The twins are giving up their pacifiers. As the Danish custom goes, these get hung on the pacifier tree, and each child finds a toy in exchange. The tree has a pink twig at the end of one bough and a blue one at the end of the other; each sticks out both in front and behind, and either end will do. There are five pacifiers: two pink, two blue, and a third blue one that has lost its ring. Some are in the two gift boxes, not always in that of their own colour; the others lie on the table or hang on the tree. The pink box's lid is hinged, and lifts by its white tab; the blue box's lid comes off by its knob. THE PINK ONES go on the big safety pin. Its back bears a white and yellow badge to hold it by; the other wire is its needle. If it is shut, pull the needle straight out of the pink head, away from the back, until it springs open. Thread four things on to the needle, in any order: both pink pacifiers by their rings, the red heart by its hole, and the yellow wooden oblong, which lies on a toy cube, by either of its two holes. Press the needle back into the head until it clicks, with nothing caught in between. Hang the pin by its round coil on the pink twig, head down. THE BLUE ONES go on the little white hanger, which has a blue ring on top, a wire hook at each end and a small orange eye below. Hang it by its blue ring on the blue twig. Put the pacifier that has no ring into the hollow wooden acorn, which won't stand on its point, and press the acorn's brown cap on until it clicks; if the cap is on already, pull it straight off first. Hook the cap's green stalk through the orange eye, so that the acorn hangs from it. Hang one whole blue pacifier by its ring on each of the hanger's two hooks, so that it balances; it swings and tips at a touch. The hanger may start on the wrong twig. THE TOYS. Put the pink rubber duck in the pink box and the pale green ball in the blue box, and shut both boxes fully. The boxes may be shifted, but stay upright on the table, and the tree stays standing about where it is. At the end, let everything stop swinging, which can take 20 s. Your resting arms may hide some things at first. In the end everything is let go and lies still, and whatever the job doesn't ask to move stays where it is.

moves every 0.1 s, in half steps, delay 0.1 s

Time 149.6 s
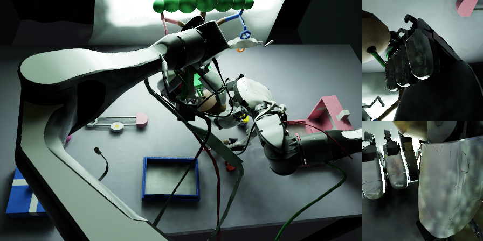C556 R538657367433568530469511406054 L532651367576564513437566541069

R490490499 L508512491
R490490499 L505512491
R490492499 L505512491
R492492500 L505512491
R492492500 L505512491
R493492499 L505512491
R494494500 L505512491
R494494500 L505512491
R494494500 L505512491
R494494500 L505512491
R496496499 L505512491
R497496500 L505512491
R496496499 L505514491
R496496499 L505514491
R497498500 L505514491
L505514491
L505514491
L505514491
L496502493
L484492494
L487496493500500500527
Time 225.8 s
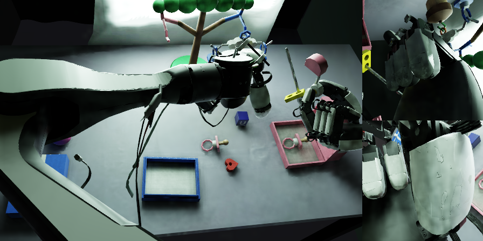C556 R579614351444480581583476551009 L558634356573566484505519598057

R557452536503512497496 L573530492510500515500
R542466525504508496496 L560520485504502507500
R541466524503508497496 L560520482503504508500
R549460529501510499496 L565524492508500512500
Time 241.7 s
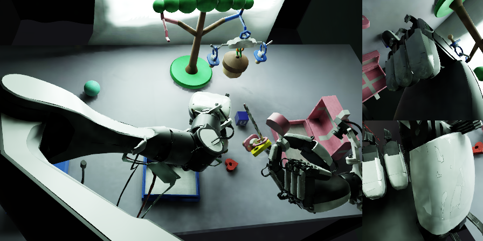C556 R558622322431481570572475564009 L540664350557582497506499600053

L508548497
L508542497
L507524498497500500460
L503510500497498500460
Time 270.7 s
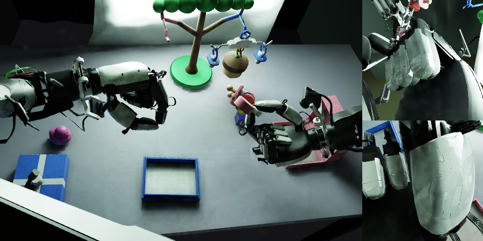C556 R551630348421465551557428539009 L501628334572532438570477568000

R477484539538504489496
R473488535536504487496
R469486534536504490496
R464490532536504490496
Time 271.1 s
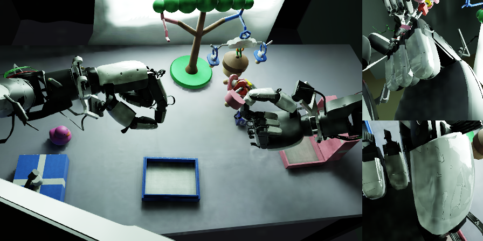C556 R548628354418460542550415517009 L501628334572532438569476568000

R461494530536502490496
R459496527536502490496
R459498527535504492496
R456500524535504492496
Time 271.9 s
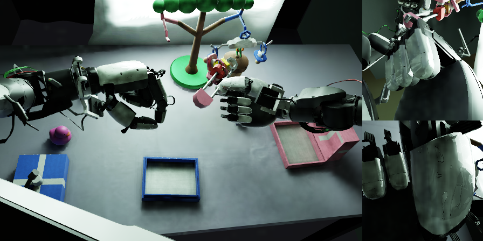C556 R532629362410460519533411468009 L501628334572532438569476568000

R450506513535502489496
R448508515534504487496
R450506516532506489496
R448504515534506490496
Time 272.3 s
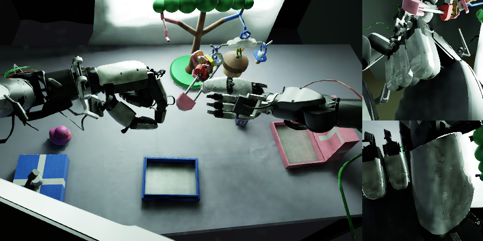C556 R525631364407465511525418449009 L501628334572532438569476568000

R448506512536506490496
R448506512535506492496
R447506510535506492496
R447506510535508494496
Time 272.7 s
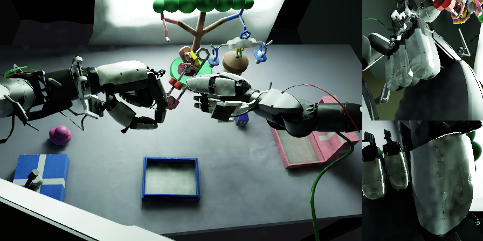C556 R517633366404471505517432429009 L501628334572532438569476568000

R447508510535510497496
R448508509535510497496
R447506508535510497496
R451506512534510499496
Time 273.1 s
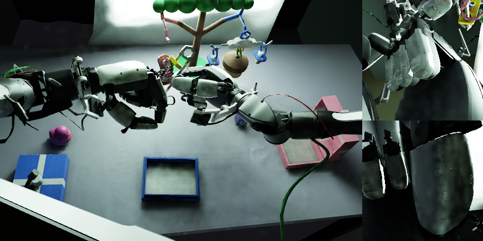C556 R508634368403475503510452413009 L501628334572532438569476568000

R457504517530510500496
R471504514518508501496
R481504515507506501496
R489504517
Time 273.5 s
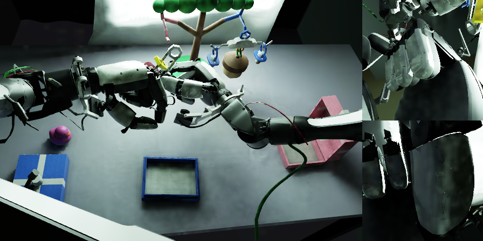C556 R502636371403476503505467406009 L501628334572532438569476568000

R495502520
R495500520
R496500519
R495500517
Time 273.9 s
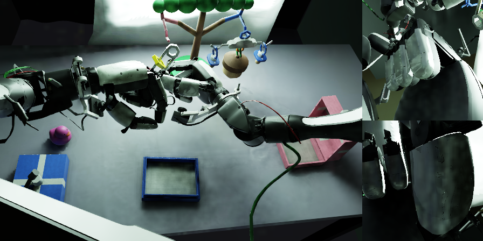C556 R501638374403477504504467406009 L501628334572532438569476568000

R495498517
R495496514
R497494509
R497492506
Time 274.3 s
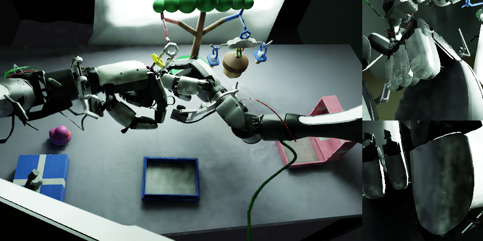C556 R501639376403477504504467406009 L501628334572532438569476568000

R497490503
R497490503
R499490504
R499492504
R500496503
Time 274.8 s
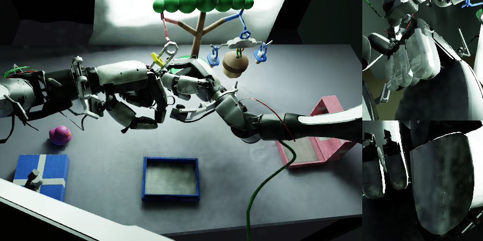C556 R500638376403476504504467406009 L501628334572532438569476568000

hold
hold
hold
R504496504503498491496
R509492508505496483496
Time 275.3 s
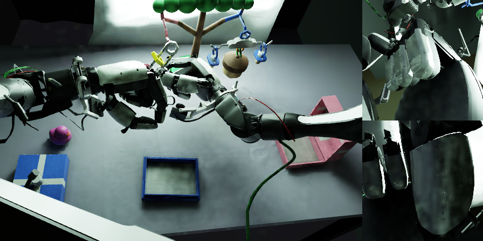C556 R500638376403477504503468405009 L501628334572532438569476568000

R502496524504498490496
R497502535
R495510531
R491514522
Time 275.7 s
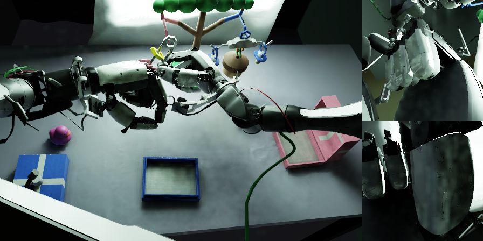C556 R501638381402482503502470405009 L501628334572532438569476568000

R492512517
R491510513
R495508512
R496506510
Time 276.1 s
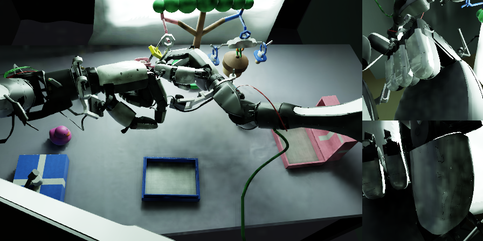C556 R499640384402483503503470405009 L501628334572532438569476568000

R495508512
R496508513
R496508513
R497506509
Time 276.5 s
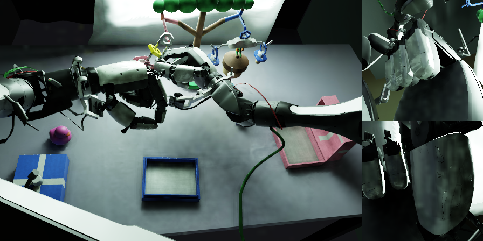C556 R499641386402482503503470405009 L501628334572532438569476568000

R497504503
hold
hold
hold
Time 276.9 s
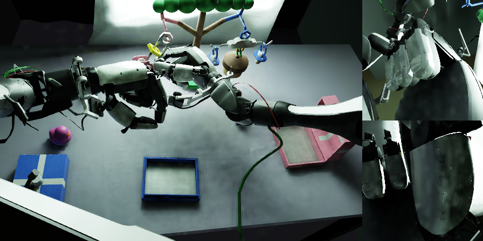C556 R498641387402483503503470405009 L501628334572532438569476568000

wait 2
R500500500500498500537
R500500500500498500537
R501502501500500500526
R501502499500500500516
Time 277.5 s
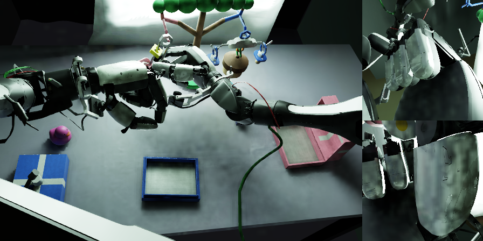C556 R499641387402482503503470405028 L501628334572532438569476568000

R500502497500500500510
R500504497500498500507
R501504499500500500506
R500502500500500500505
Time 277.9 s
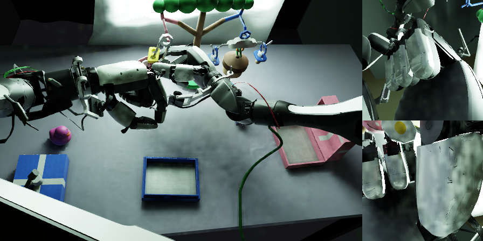C556 R498641387402482502504470405034 L501628334572532438569476568000

R499500499500500500505
R524506492500512494500
R546512486501524487500
R554510480501526487500
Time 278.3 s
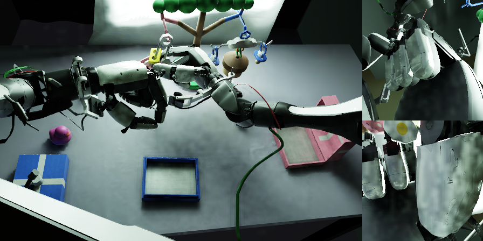C556 R501642387401485508497471404034 L501628334572532438569476568000

R553508481501522490500
R545506484501518493500
R531504490500512494500
R525502491501510496500
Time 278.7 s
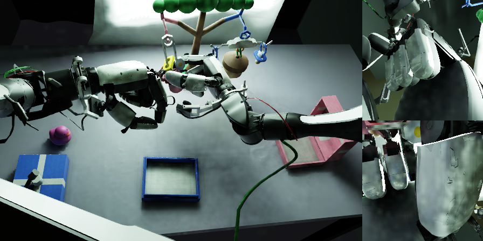C556 R509644384403492522481472406034 L501628334572532438569476568000

R525502491501510496500
R522506491498510496500
R521508492498508496500
R521510492498506496500
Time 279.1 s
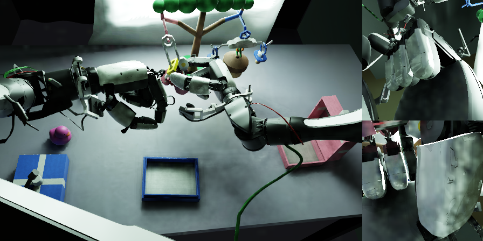C556 R512643382404493527475474407035 L501628334572532438569476568000

R522512494498506496500
R521506492500508497500
R515502495500506497500
R507500496
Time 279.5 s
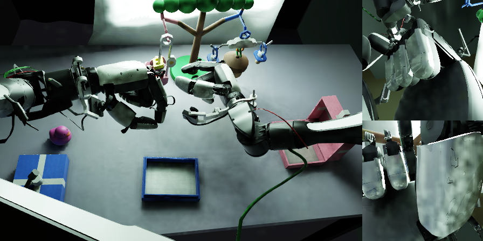C556 R515644381405496532471474408035 L501628334572532438569476568000

R506502500
R504502501
R504502501
R504502501
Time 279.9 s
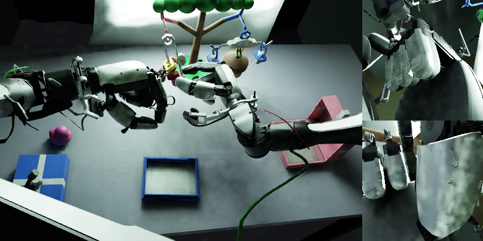C556 R516644380405496532470474408035 L501628334572532438569476568000

hold
hold
hold
hold
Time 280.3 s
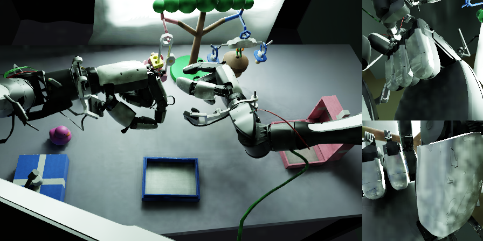C556 R516644380405496532470474408035 L501628334572532438569476568000

hold
hold
hold
hold
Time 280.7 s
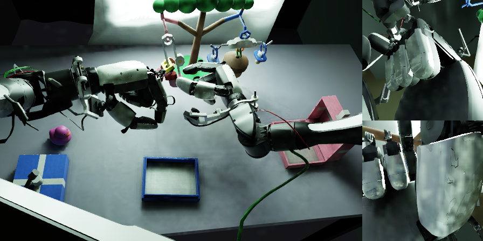C556 R516644380405496532470474408035 L501628334572532438569476568000

hold
hold
hold
hold
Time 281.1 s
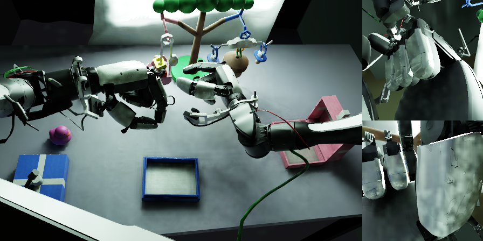C556 R516644380405496532470474408035 L501628334572532438569476568000

hold
hold
hold
hold
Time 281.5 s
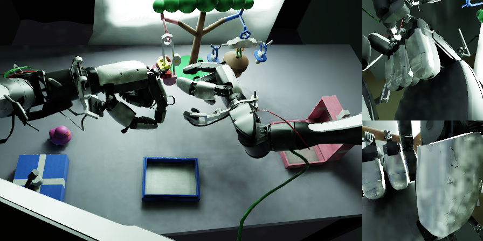C556 R516644380405496532470474408035 L501628334572532438569476568000

hold
hold
hold
hold
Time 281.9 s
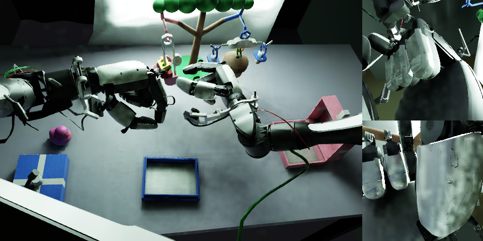C556 R516644380405496532470474408035 L501628334572532438569476568000

hold
hold
hold
hold
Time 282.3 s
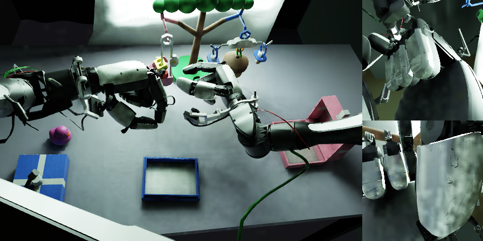C556 R516644380405496532470474408035 L501628334572532438569476568000

hold
hold
hold
hold
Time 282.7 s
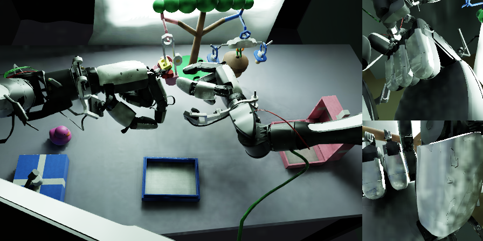C556 R516644380405496532470474408035 L501628334572532438569476568000

hold
hold
hold
hold
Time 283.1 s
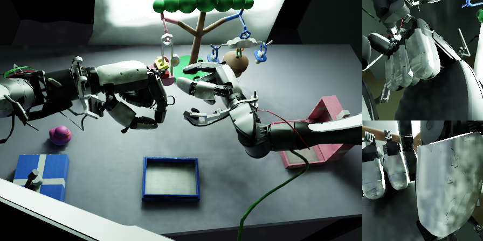C556 R516644380405496532470474408035 L501628334572532438569476568000

hold
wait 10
R518490478501498496494 L484508518507500510540
R534480455501496493494 L469518537515498519540
R538480456501496493500 L468516544516496518540
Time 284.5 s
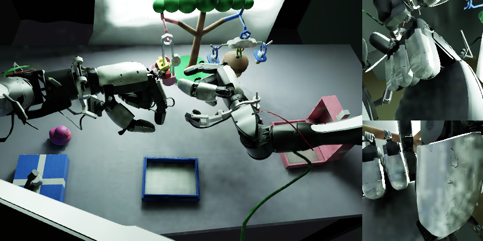C556 R517644377405498531470474408035 L499629334569537438572478566013

R552480464501494487500 L468514544515496516540
R567480469504490481500 L470518541516498518530
R577476473505490480500 L469516545516496518520
R559484487502496486500 L480508530509496511513
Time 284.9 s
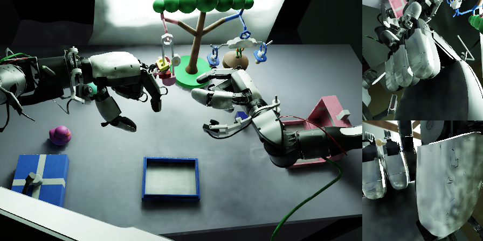C556 R526640369403507525474479406035 L493633342564551443573480565049

R560484488502496486500 L480510530510496512509
R564482481502492483500 L473516535515498516506
R574480476502490480500 L469516542516498518505
R561484491502496486500 L480510530509498511505
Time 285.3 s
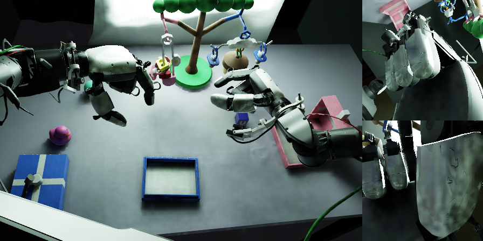C556 R538637364404519518478483404035 L487636348558564450575483564055

R563484491504496484500 L480510530509496511505
R567484481504492481500 L476516535513498515500
R575480475503490479500 L470518541516498518500
R561486491504496484500 L481510529510496510500
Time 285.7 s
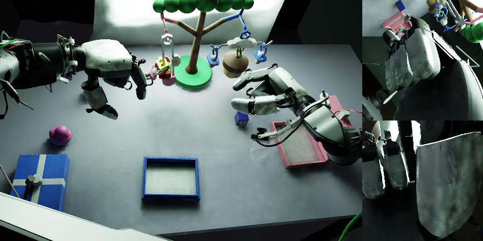C556 R547635360405528514482487402035 L483639353552572455576485563055

R562484492502496486500 L481510529509496511500
R567484483504492481500 L474516533512498517500
R579482480503490479500 L469516542516498518500
R563486493504496484500 L481508529510498510500
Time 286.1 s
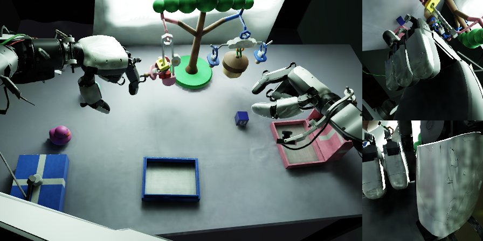C556 R557632357408538508488491401035 L478642359545581461577488563055

R566490499502498483500 L481510529509496511500
R573488494504494481500 L476516535513498515500
R582488491503492479500 L470518541515498516500
R567492502502498483500 L481512526509498511500
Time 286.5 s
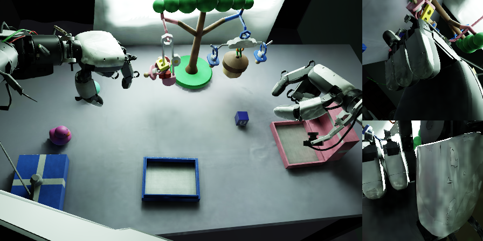C556 R568630354412547503493494400035 L474644365537588469577490562055

R568494506502498483500 L481512529509498511500
R574492506504492481500 L476516535513498515500
R588494508503492476500 L470518541515496519500
R571496514504500481500 L483512525509496511500
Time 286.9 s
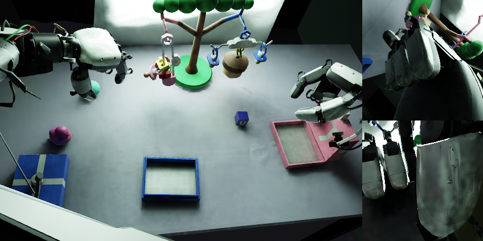C556 R579629353418557497500496400035 L469647371528593477578492562055

R570494516504500481500 L484512526509498511500
R571494512504492481500 L476516532512498517500
R585496514505492477500 L469520539513498518500
R569496517505500483500 L481512526507498510500
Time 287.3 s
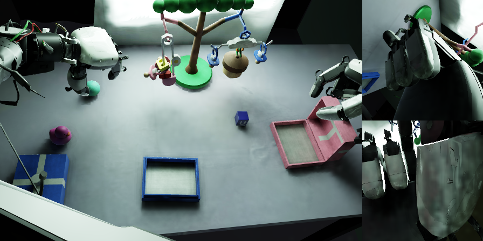C556 R591628354425566494506498400035 L464650377518597485578496563055

R567496516504498481500 L483516525509498511500
R566496512504492481500 L478520529512498514500
R568496514504494481500 L478522526510498515500
R564494516504498484500 L481520523508498512500
